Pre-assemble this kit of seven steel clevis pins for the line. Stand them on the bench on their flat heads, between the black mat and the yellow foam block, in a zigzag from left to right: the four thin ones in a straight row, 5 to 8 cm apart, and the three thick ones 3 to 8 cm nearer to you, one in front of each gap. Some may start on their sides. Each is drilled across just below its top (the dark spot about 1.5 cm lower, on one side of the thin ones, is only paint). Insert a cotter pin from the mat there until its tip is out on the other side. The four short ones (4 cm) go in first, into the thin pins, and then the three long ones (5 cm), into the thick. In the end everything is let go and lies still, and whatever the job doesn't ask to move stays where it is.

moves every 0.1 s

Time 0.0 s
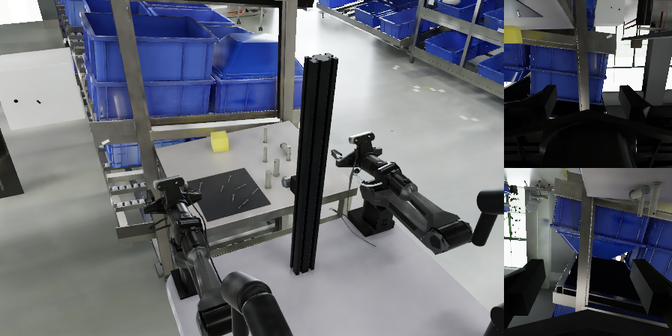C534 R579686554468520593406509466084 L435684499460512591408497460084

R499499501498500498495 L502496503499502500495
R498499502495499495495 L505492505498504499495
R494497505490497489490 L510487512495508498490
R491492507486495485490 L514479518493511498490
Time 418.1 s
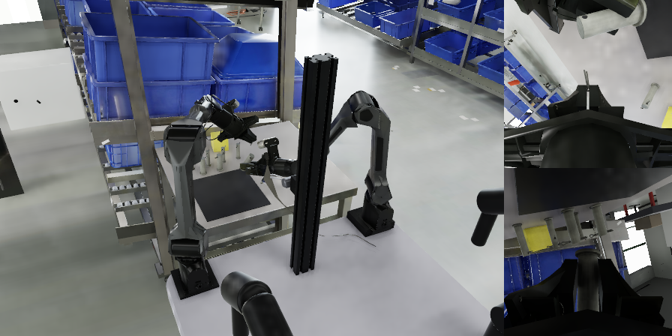C534 R493695543424532556436474428019 L502683563563570533423559524002

R495472504512500513490 L512489496506500496500
R496472506513501512490 L510483497506500496500
R497472506513501511490 L508478499507500497500
R497471507513502510490 L507475501507500497500
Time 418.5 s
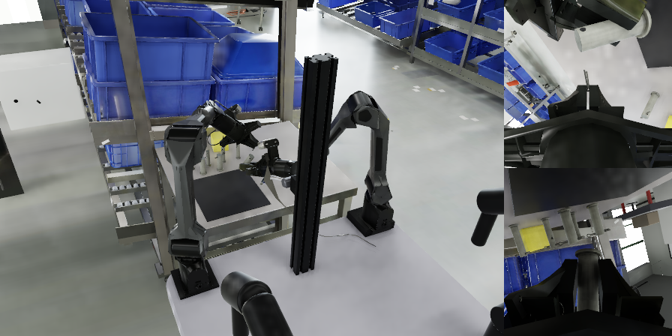C534 R493695543423531556436473428019 L503686561563570532423559523002

R497471507513502510490 L506475501507500497500
R498472507512502510490 L505475501506500497500
R498475507510502509490 L505475501506500497500
R500478507508502508490 L505475500506500497500
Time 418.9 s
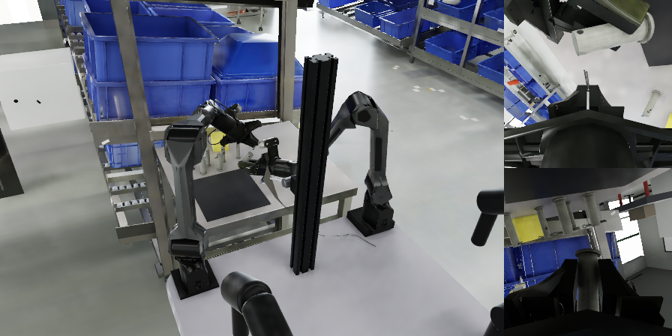C534 R492692543421525557438475425019 L504684561564569534423559524002

R501482507506503507490 L505478501505500497500
R501486506504503506490 L503484502504500497500
R501490505503502504490 L502491502503500498500
R501495503 L501496502
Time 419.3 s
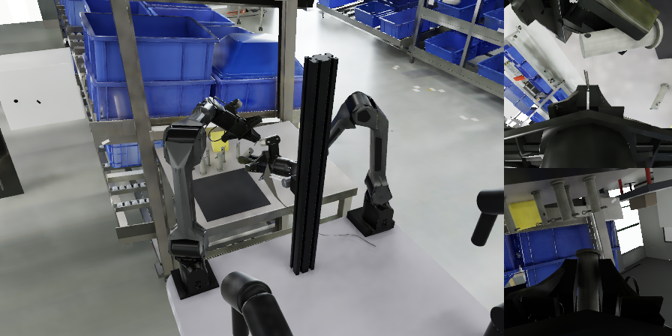C534 R492689544421518559438476425019 L505680561566566536425560526002

R501498502 L500498502
L499500501
hold
hold
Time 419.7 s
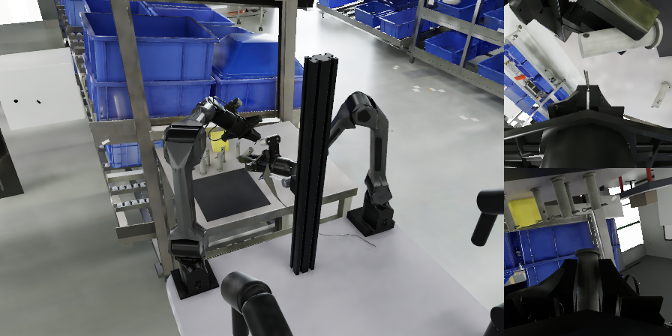C534 R492688544421518559438476425019 L505679562566566536425560527002

hold
L499501499
R501500502 L498501498
R501500503500501500490 L497501496500499501500
R501500503 L496502494
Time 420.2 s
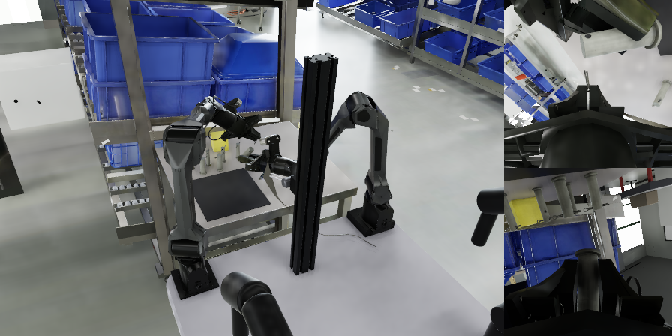C534 R492688545422518559438476425019 L505679561566566537425560527002

R501500503 L495504493500498501500
R501500503 L494506492500498501500
R501500502 L495506494
L496505495500498501500
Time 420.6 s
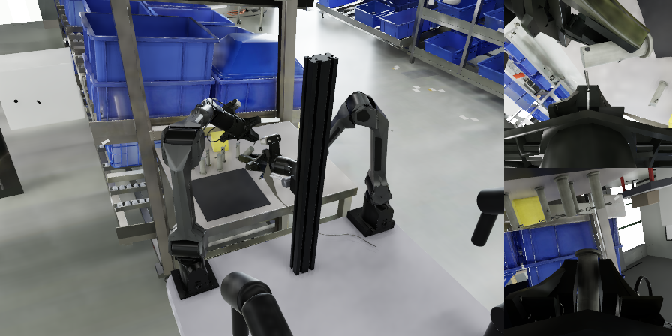C534 R492688546422518560438476426019 L504679559565566539424559527002

L497504497
L497504498
L498505499
L499506498
L499506498
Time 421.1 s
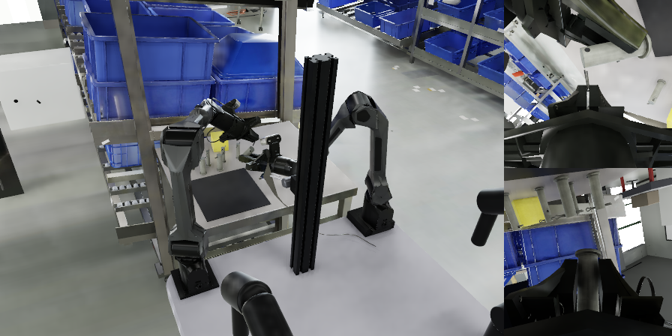C534 R492688546422518560438476426019 L503678559564565540424559527002

L499505499
L499504499
L499503499
L499503499
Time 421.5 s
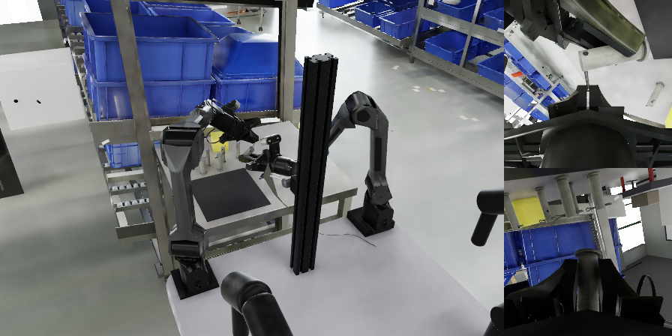C534 R492688546422518560438476426019 L503679558564566540423559526002

hold
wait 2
R501500504500502500490
R503500508500503500490
R502500507
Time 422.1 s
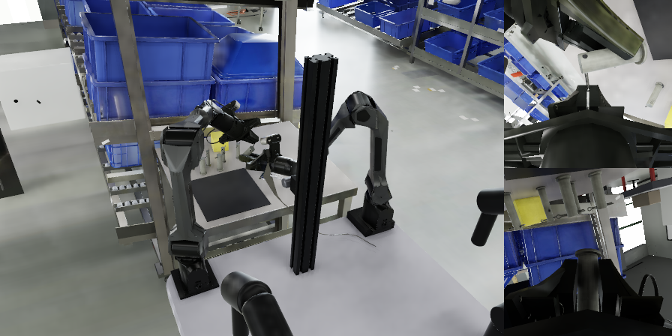C534 R493688546422518560437476426019 L503680558564566540423559526002

R501500505
R501500502
R501499502
R501500502
R500500502
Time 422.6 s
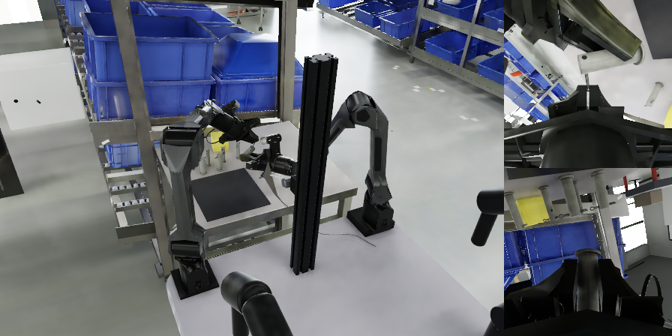C534 R493688547423518561436476427019 L503680559564566540423559526002

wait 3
L501500499
hold
L502500499
L502500499
L502500499
L503500499
L503499499
L502499499
L502500499
